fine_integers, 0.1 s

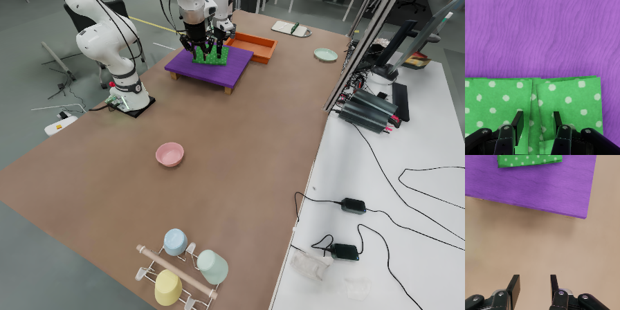R 350 -384 320, -10 28 -96, 94 34 -1, 40. L 226 21 116, -2 1 -100, 39 -92 -1, 40. Camera 831 -1084 771, -21 54 -82, 89 45 6
34998,-38407,31952,-16619,-23575,-2430,4035,22606,2075,11552,-30669,-6264,259,4015

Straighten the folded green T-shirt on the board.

34973,-38424,31947,-16617,-23576,-2424,3974,23308,2450,10346,-30817,-6142,38,3639
